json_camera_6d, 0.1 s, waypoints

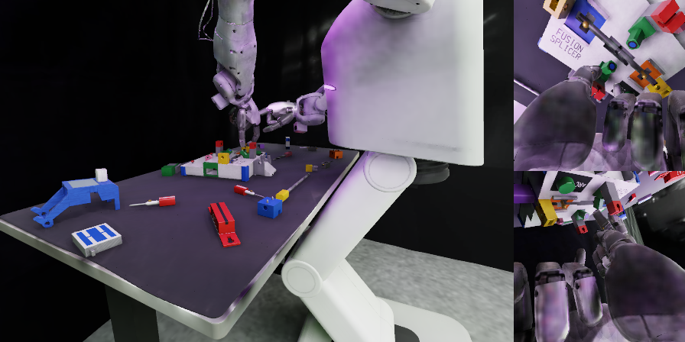R 16 -156 961, -63 73 -27, 73 44 -52, 25, tips -38 -78 198, -35 -109 197, -18 -75 99, 1 -78 90, 19 -87 80. L -40 -93 897, -26 93 24, 40 -13 91, 32, tips -45 76 197, -43 116 198, -17 75 101, 3 76 93, 21 82 84. Camera 243, 0 -97 -26
{"right": {"position": [0.016, -0.156, 0.961], "rotation": [0.258, 0.526, 0.810, 0.734, 0.438, -0.518], "gripper": 0.025, "thumb": [-0.038, -0.078, 0.198], "index": [-0.035, -0.109, 0.197], "middle": [-0.018, -0.075, 0.099], "ring": [0.001, -0.078, 0.090], "little": [0.019, -0.087, 0.080]}, "left": {"position": [-0.040, -0.093, 0.897], "rotation": [-0.880, -0.333, 0.337, 0.396, -0.125, 0.910], "gripper": 0.032, "thumb": [-0.045, 0.076, 0.197], "index": [-0.043, 0.116, 0.198], "middle": [-0.017, 0.075, 0.101], "ring": [0.003, 0.076, 0.093], "little": [0.021, 0.082, 0.084]}}

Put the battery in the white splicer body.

{"right": {"position": [0.017, -0.156, 0.962], "rotation": [0.260, 0.525, 0.811, 0.735, 0.437, -0.519], "gripper": 0.027, "thumb": [-0.038, -0.079, 0.198], "index": [-0.035, -0.108, 0.196], "middle": [-0.018, -0.075, 0.099], "ring": [0.001, -0.078, 0.090], "little": [0.019, -0.087, 0.080]}, "left": {"position": [-0.063, -0.130, 0.885], "rotation": [-0.950, -0.268, 0.160, 0.216, -0.195, 0.957], "gripper": 0.034, "thumb": [-0.045, 0.076, 0.197], "index": [-0.043, 0.116, 0.198], "middle": [-0.017, 0.075, 0.101], "ring": [0.003, 0.076, 0.093], "little": [0.021, 0.082, 0.084]}}
